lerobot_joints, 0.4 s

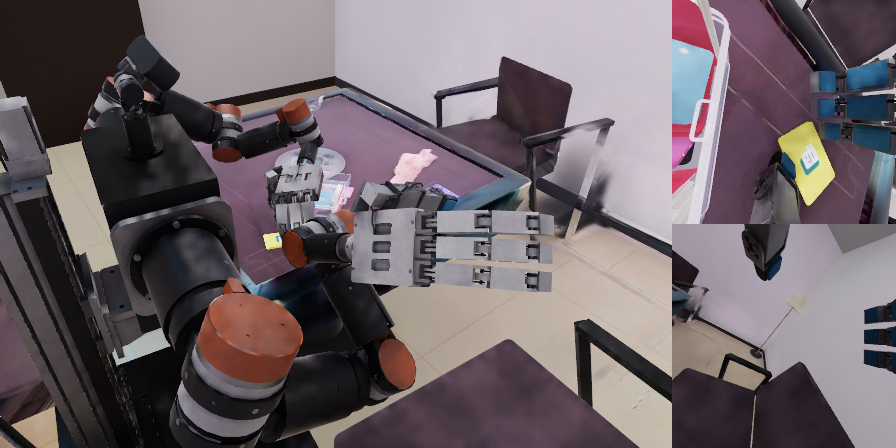R joints 154 -98 31 106 -101 -115 -113, 369 -449 351, 93 1 -36, 0 100 2, 140, tips -102 -34 150, -163 -199 128, -134 -217 126, -105 -236 123. L joints -145 -86 -52 69 58 89 80, 312 84 15, 11 -13 -99, -8 -99 12, 37, tips -100 61 138, -106 126 140, -68 123 129, -39 132 120. Camera -92 -880 768, 40 72 -57, 88 -48 0
{"right_j1.pos": 154.4, "right_j2.pos": -98.1, "right_j3.pos": 30.5, "right_j4.pos": 105.6, "right_j5.pos": -101.2, "right_j6.pos": -114.7, "right_j7.pos": -113.2, "right_grip.pos": 99, "right_thumb_x.pos": -101.6, "right_thumb_y.pos": -33.8, "right_thumb_z.pos": 149.6, "right_index_x.pos": -162.7, "right_index_y.pos": -199.0, "right_index_z.pos": 128.0, "right_middle_x.pos": -133.7, "right_middle_y.pos": -217.5, "right_middle_z.pos": 125.7, "right_ring_x.pos": -104.7, "right_ring_y.pos": -235.9, "right_ring_z.pos": 123.3, "left_j1.pos": -145.0, "left_j2.pos": -85.8, "left_j3.pos": -51.8, "left_j4.pos": 68.7, "left_j5.pos": 58.5, "left_j6.pos": 89.3, "left_j7.pos": 80.0, "left_grip.pos": 26, "left_thumb_x.pos": -100.1, "left_thumb_y.pos": 61.4, "left_thumb_z.pos": 138.1, "left_index_x.pos": -105.9, "left_index_y.pos": 126.1, "left_index_z.pos": 139.7, "left_middle_x.pos": -68.0, "left_middle_y.pos": 122.9, "left_middle_z.pos": 129.0, "left_ring_x.pos": -38.7, "left_ring_y.pos": 132.3, "left_ring_z.pos": 120.4}

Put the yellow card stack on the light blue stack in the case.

{"right_j1.pos": 154.4, "right_j2.pos": -98.1, "right_j3.pos": 30.5, "right_j4.pos": 105.6, "right_j5.pos": -101.2, "right_j6.pos": -114.7, "right_j7.pos": -113.2, "right_grip.pos": 99, "right_thumb_x.pos": -101.6, "right_thumb_y.pos": -33.8, "right_thumb_z.pos": 149.6, "right_index_x.pos": -162.9, "right_index_y.pos": -199.1, "right_index_z.pos": 127.9, "right_middle_x.pos": -133.8, "right_middle_y.pos": -217.7, "right_middle_z.pos": 125.6, "right_ring_x.pos": -105.3, "right_ring_y.pos": -236.7, "right_ring_z.pos": 122.7, "left_j1.pos": -146.3, "left_j2.pos": -86.1, "left_j3.pos": -51.4, "left_j4.pos": 69.4, "left_j5.pos": 58.7, "left_j6.pos": 88.7, "left_j7.pos": 77.9, "left_grip.pos": 19, "left_thumb_x.pos": -100.3, "left_thumb_y.pos": 61.2, "left_thumb_z.pos": 138.2, "left_index_x.pos": -105.7, "left_index_y.pos": 125.8, "left_index_z.pos": 139.6, "left_middle_x.pos": -63.4, "left_middle_y.pos": 114.8, "left_middle_z.pos": 123.4, "left_ring_x.pos": -34.5, "left_ring_y.pos": 124.1, "left_ring_z.pos": 113.1}
